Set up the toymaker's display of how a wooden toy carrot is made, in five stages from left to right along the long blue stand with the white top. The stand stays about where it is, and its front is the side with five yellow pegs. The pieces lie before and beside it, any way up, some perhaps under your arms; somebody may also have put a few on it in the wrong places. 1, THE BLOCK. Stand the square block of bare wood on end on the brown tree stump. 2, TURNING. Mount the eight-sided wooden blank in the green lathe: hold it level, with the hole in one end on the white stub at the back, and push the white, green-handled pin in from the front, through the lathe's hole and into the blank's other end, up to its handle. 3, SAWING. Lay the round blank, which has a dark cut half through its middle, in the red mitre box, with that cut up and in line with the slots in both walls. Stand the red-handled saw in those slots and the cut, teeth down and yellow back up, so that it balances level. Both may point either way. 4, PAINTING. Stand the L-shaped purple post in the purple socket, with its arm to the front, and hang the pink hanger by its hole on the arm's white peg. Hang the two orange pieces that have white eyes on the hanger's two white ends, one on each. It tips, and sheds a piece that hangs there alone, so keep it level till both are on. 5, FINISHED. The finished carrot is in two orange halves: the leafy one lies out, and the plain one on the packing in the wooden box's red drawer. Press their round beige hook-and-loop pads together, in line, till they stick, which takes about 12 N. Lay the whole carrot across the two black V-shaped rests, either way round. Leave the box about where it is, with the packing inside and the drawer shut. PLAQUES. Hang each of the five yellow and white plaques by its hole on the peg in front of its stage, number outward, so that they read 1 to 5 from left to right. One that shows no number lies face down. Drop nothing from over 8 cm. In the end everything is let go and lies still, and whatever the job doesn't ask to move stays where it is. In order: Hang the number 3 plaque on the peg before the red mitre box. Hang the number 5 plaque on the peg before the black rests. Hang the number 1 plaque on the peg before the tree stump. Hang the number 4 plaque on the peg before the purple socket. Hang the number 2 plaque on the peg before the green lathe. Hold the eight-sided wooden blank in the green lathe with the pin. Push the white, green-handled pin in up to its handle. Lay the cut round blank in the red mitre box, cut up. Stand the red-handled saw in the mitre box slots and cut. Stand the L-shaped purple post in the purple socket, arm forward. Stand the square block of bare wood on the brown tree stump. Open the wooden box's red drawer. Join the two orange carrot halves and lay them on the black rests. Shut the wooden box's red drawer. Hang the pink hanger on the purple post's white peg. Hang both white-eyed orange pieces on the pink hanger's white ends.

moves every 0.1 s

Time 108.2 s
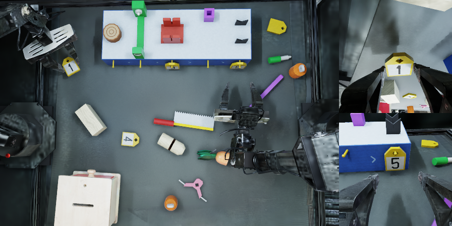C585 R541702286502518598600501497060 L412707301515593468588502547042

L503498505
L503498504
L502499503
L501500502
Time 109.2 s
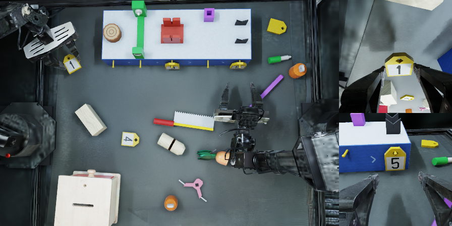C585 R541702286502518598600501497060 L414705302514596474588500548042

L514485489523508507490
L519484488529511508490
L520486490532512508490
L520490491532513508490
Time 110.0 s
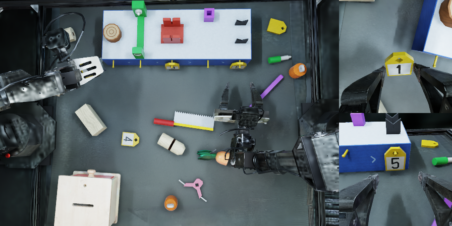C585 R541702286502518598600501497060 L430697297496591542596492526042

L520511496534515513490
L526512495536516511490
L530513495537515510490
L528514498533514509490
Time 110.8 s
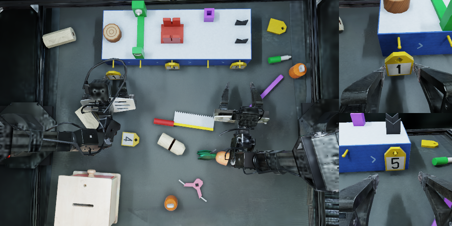C585 R541702286502518598600501497060 L446705295500548588600499500042

L501500508504502501490
L500498505
L498498504
L497499503
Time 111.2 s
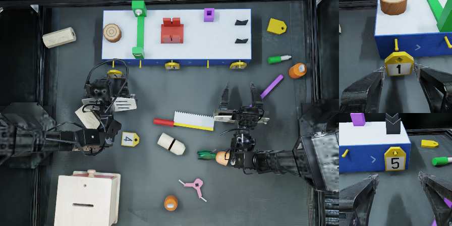C585 R541702286502518598600501497060 L447705296501547588600499499042

L497499503
L497499503
L496500503
L497500503
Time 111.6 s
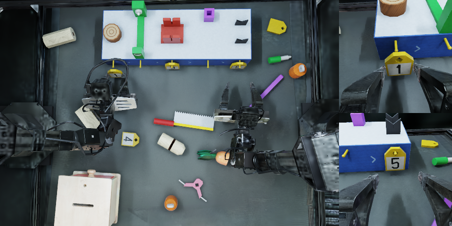C585 R541702286502518598600501497060 L447704296501546589600499499042

L496500501
L497500501
hold
hold
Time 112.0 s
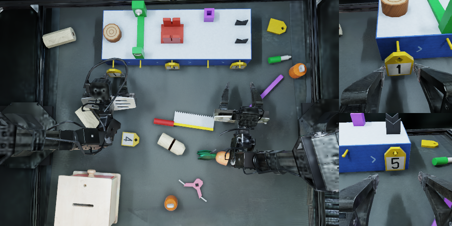C585 R541702286502518598600501497060 L447705297501546589600500499042

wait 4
L501500502
L500500503
L501499503
L501500504
L501500503
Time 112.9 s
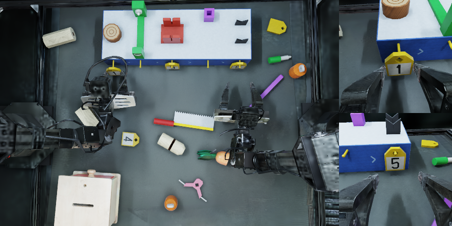C585 R541702286502518598600501497060 L446704298501546589600500499042

L501500503
L502500502
L502500502
L502500502
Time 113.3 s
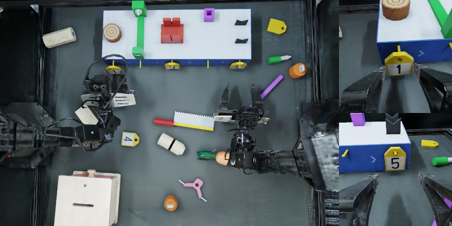C585 R541702286502518598600501497060 L446704299501546589600500499042

L501500503
L501500504
L501500505
L501500505
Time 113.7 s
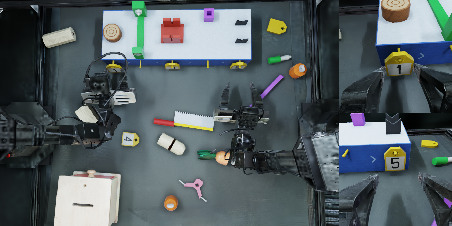C585 R541702286502518598600501497060 L447704301501546589600500499042

L500500505
L500501503
L501501502
hold
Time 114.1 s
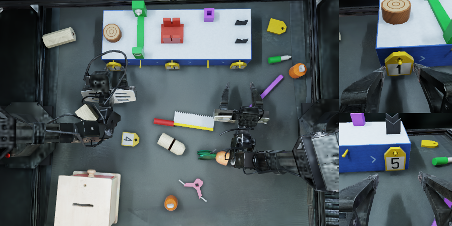C585 R541702286502518598600501497060 L447704302501546589600500499042

hold
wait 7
R499500500499496500500 L500500500500500500521
R498501499497492500500 L501500500500500500521
R487501494494482503500 L501500500499500500515
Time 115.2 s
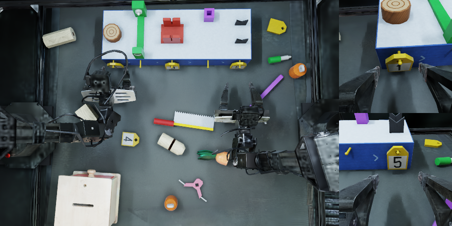C585 R540703286496520598600502504060 L447705302501546589600500499060

R478501490491475506500
R467502484486468509500 L500497498
R461502480482465510500 L501494496500499498500
R454502474479465510500 L503490488
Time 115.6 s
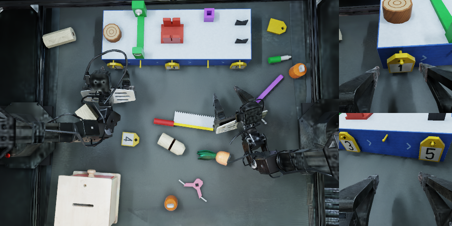C585 R527703280458534584591517539060 L446704302499546589600501500061

R449502471477465510500 L503487481
R444501469477465507500 L499481474500502498500
R442500467477465504500 L493477471499502497500
R441500464482464498500 L487469474498504492500
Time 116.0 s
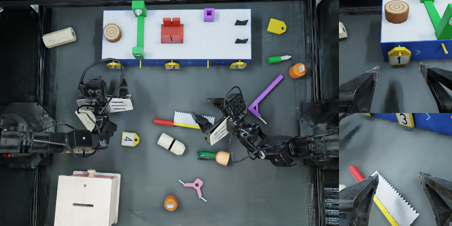C585 R508704269427549547567538564060 L445698294503547588600497499061

R436497462485464495500 L483464477498505488500
R435495463493464491500 L481459483497506484500
R436496464499463487500 L480458486496507482500
R439500466508465483500 L480462489496506482500
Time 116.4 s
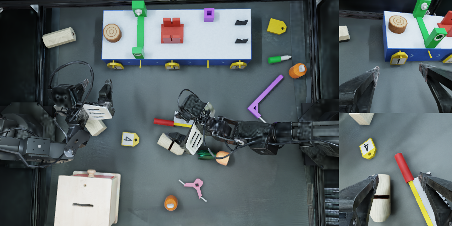C585 R486703255421561508539539583060 L440683288518548586597477492061

R441503471516467482500 L482465491496506483500
R453501477515474487500 L486477492498505489500
R465499485515485490500 L492490496499503495500
R465497487520486491500 L495497496500503499500
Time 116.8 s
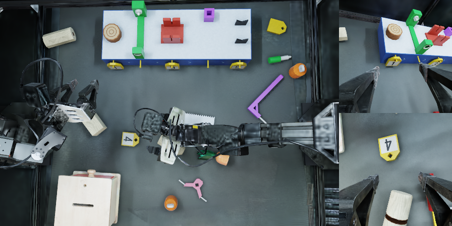C585 R472705247432573498519520596060 L435675286528547583592463489061

R468496489520487493500 L500497497500502499500
R472495491517490496500 L503496497
R483496496509496499500 L504498497
R489495500504499500500 L504498497
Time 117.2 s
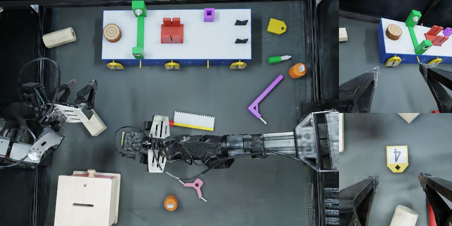C585 R465704244437577504509502600060 L435674285529547583592463489061

R494496501 L504498497
R495495500 L505498497
R495496500 L505499497
R495496499 L505499497
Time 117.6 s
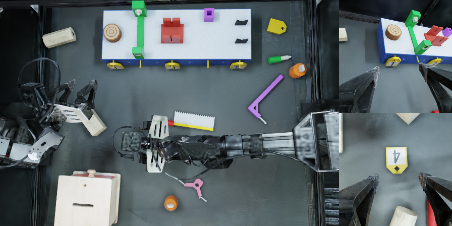C585 R464704244437577505510501600060 L435674285529547583592463489061

R496496500 L503499497
R498498500 L502500498
R498499500
hold
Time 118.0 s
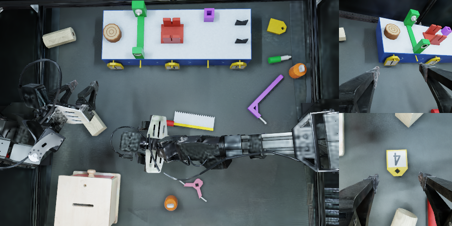C585 R464703244436577505510502600060 L436674285530547583592463488061

hold
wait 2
R497502500
R495506501
R488512502
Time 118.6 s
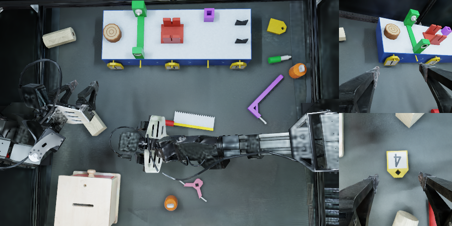C585 R462705244436577505510502600060 L436674285530547583592463488061

R483518503
R481519504
R482519505
R487512505
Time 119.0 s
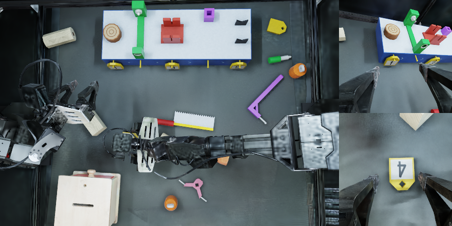C585 R457712244437577504509501600060 L436674285530547583592463488061

R491507506
R495502504
R498500504
R498498504
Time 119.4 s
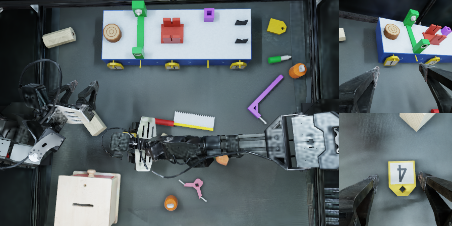C585 R455713244437577505509501600060 L436674285530547583592463488061

R499499504
R499499504
R499498504
R500499503
R499498502
hold
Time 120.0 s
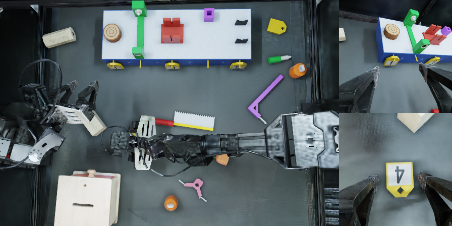C585 R455713245436577505509502600060 L436674285530547583592463488061

hold
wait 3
R500500500500500501470
R500499500500500501470
R501499499500500501482
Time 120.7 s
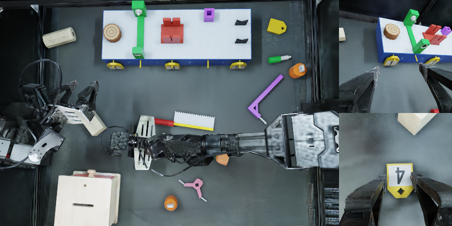C585 R454712245435576505509502600033 L436674285530547583592463488061

R502501501
R502502500
R503502501
R502501499
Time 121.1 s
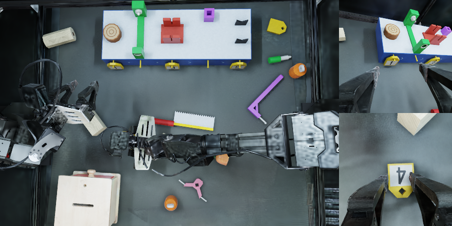C585 R454713245435576505509501600031 L436674285530547583592463488061

R502502500
R502501501
R500491500
R499483499499500501500
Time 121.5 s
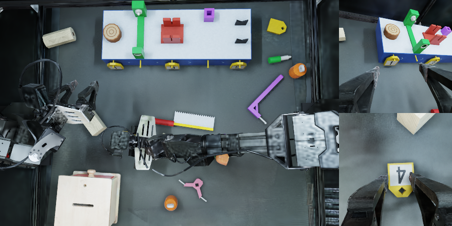C585 R455712245436576505509502600031 L436674285530547583592463488061

R498472501
R497464501
R497466501
R495472500
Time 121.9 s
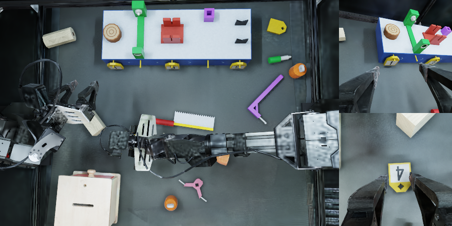C585 R456706245436577504510502600031 L436674285530547583592463488061

R495484500
R495493500500500501500
R494494500
R494493500
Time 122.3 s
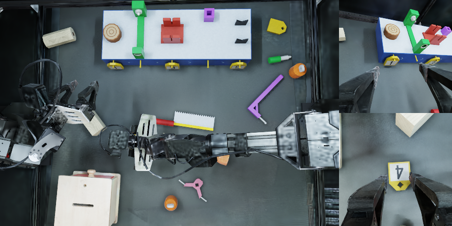C585 R457705245437578504510502599031 L436674285530547583592463488061

R494494500
R493493500
R493493500
R493493500
R495496499
